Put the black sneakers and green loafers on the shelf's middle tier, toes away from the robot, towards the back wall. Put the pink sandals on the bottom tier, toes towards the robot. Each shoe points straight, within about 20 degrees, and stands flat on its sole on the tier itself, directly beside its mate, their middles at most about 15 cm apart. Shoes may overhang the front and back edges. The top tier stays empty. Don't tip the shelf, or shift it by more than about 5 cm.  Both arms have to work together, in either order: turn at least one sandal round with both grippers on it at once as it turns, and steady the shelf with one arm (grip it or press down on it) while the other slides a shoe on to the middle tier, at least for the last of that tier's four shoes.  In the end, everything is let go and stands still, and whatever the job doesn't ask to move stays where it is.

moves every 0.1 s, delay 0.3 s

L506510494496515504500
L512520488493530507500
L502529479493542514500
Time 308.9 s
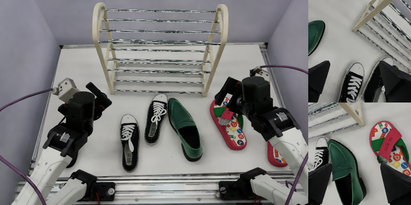C560 R563680355495560580593533481088 L440679352480546587580456541087

L494530474496550519500
L480528473502549523500
L474527475505548526500
L468529476507542528500
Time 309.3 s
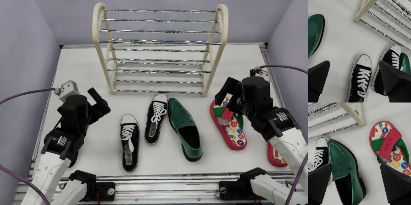C560 R563680355495560580593533481088 L438686349493552585588464529087

L467528478508538528500
L467525479508531524500
L467524482506524521500
L474522485503515513500
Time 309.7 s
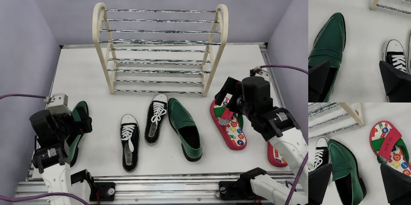C560 R563680355495560580593533481088 L422695340503553585599484506087

L481520488500508507500
L494510494501507504500
L501503499502507502500
L506501501503507501500
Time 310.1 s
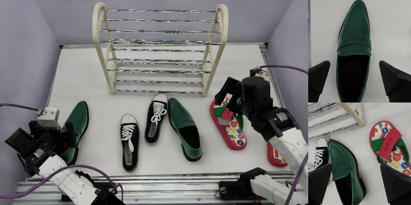C560 R563680355495560580593533481088 L408703333503553585600501497087

L507500502503505499500
L507500502502504498500
L507500502502504498500
L506500501502503498500
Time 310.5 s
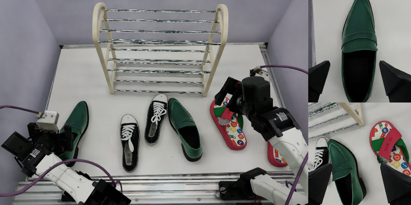C560 R563680355495560580593533481088 L405705331503554584600506493087

L505501501501502498500
L503502500
hold
hold
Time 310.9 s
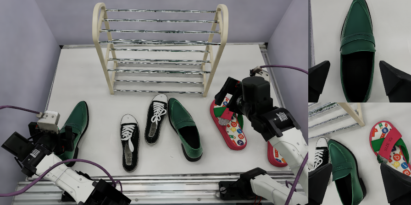C560 R563680355495560580593533481088 L406705332505553585599505490087

hold
hold
hold
L498507503501502501500
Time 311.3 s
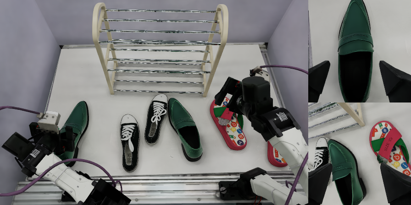C560 R563680355495560580593533481088 L407705332507552585599504490087

L497514505503504502500
L496524505502503501500
L493527505502502502500
L491522505503501504500
L490517505504500506500
L492513505503500505500
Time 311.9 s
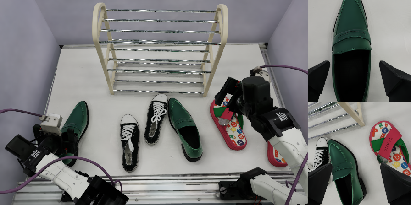C560 R563680355495560580593533481088 L408712332511554584599499488087

L496516501
L497514499
L497508499
L498504499
